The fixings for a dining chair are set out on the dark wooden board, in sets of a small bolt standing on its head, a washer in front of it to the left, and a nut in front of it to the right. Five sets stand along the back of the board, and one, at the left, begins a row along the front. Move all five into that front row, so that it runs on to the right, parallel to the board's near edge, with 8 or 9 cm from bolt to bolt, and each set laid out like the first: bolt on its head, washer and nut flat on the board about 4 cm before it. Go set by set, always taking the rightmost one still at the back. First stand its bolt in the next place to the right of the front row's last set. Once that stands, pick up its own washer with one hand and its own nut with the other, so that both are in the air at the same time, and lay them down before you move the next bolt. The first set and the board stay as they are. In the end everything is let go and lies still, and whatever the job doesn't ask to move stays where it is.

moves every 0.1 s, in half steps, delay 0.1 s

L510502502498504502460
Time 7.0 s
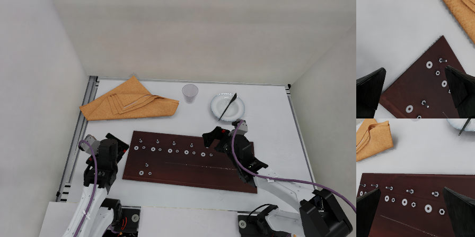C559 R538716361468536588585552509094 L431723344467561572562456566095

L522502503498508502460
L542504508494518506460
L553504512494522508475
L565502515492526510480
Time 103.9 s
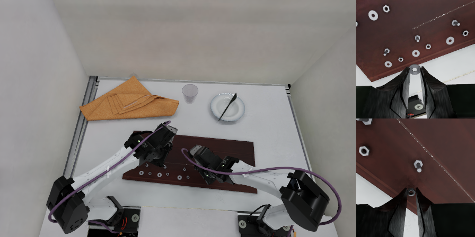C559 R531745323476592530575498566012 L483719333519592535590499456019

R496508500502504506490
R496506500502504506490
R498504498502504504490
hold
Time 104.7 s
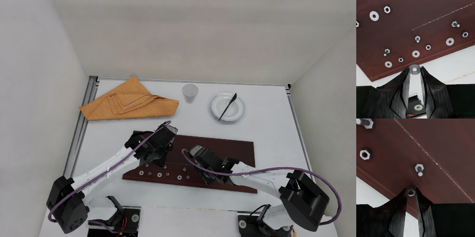C559 R531746323474591532576499565012 L483719333518591536590499456019

hold
R498496502
R498494504
R498494502
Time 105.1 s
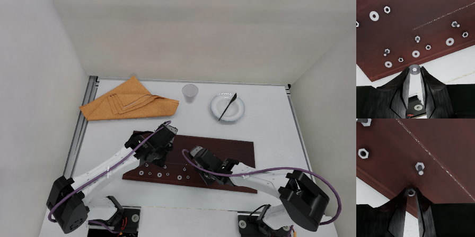C559 R531747323474591532577499564012 L483719333518591536590499456019

R500496502
R500496502
R500500502
R500504502
R502504502500500500520
R502504500500500500520
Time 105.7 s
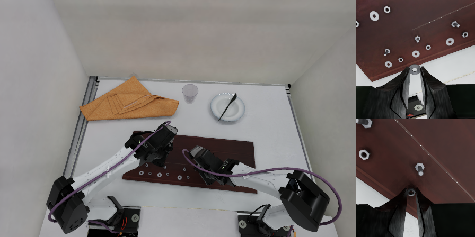C559 R531747323474591532577499564013 L483719333518591536590499456019

R502502500500500500518
R502502500
hold
hold
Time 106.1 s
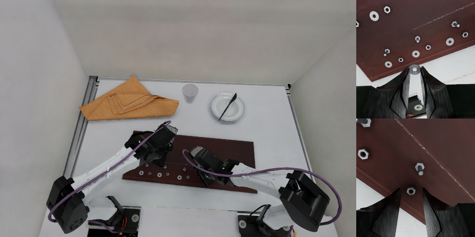C559 R531747323474591532577499564031 L483719333518591536590499456019

hold
R500484500
R500468500
R514446503500504500500
R526428507500508500500
R547424514502516500500
R567434517502524500500
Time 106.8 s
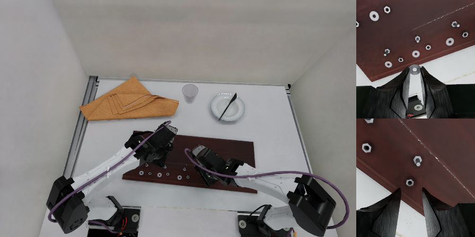C559 R533739323473590534578500563031 L483719333518591536590499456019

R585452518500528498500
R591464514498530496500
R593472510496530496500
R594478506496528494500
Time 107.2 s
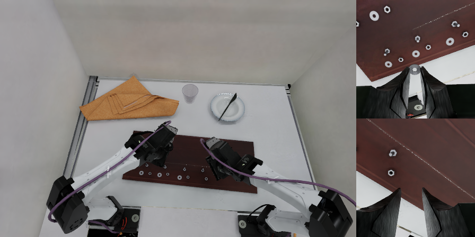C559 R544731327476588541587500550031 L483719333518591536590499456019

R596484501494528494500 L510504498500504500490
R596486499494526494500 L520508495500508500490
R596486497494526494500 L540516492500514500490
R592486498494522494500 L554522491500516500490
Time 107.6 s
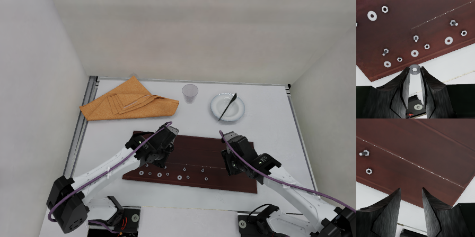C559 R559726330484587547594500533031 L485719331519591536589499454019

R588484498492522496500 L572532493500520500490
R584484498492520498500 L584534494502522498490
R582480500492520500500 L592534496504524496490
R578472504496518500500 L596532497506524494490
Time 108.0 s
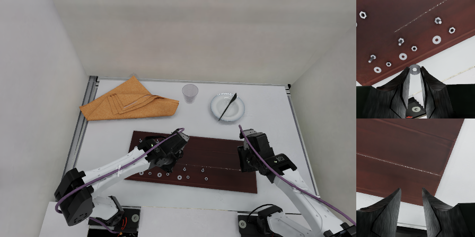C559 R574724331494587548599498516031 L495725328521593531582500443019

R574464508498516502500 L596532497506524494490
R571458515500516504500 L598532497506524494490
R571456515502516504500 L598532497506524494490
R571458515502516504500 L596534495506526494490
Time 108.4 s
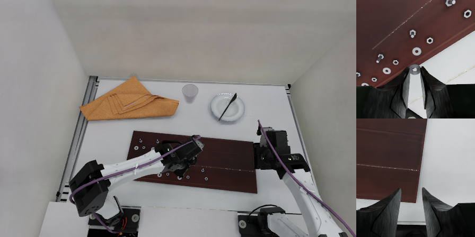C559 R587720333502587549600498500031 L508730325525593528574500433019

R571462515502516504500 L594536496504526494490
R565466515500514504500 L586536496504524496490
R547474514498508506500 L568530499504520496490
R535476514498504506500 L554530501504516496490
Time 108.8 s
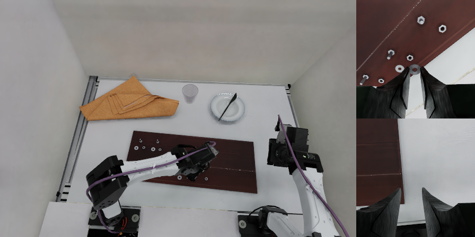C559 R600715335509586550599498486031 L520735323529592525566500425019

R529478513500502506500 L540530502504512496490
R529478513500502506500 L536532504504510496490
R523480513500502504500 L534530504504510496490
R517482513500500504500 L526528505502508496490
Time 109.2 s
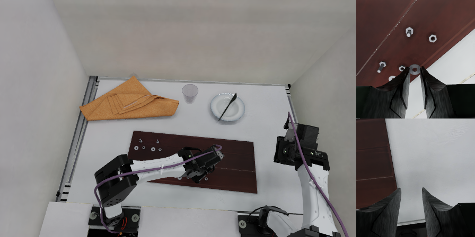C559 R605714336510586550598499482031 L524738323530592525563501422019

R513484511500500504500 L520526505502506496490
R515484511 L516526505502504496490
R515484511500500504500 L512530505
R509486512 L506534504
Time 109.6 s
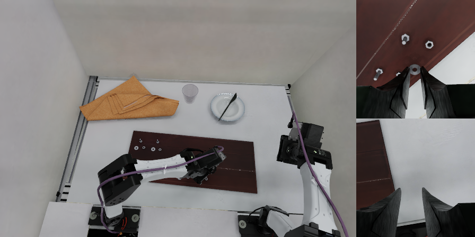C559 R607713336512586550598499479031 L526740323532591525562500422019

R504488510 L502538502
R500488508500496504500 L498536500
R498488508500496504500 L494534498
R498488510500496504500 L492534496
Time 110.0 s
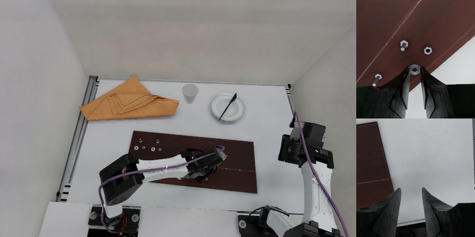C559 R608713336512586549598499479031 L527740324533591526562499422019

R498488510500496504500 L490532496
R500490508 L490532496
R498496502 L488532495498504504490
L490528496
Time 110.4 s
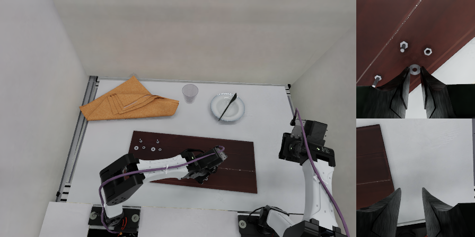C559 R608711337510586550598500480031 L527742324533591525562500421019

L494516498
L502504502
L502498504
hold
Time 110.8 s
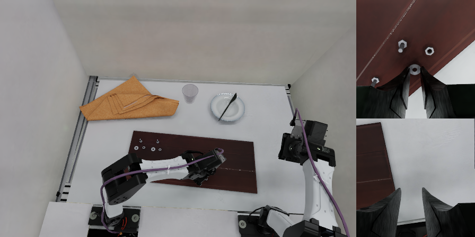C559 R607711337509586549598501480031 L526745323533591524561500420019

hold
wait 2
L498504498
L498510498
L498508500500500500514
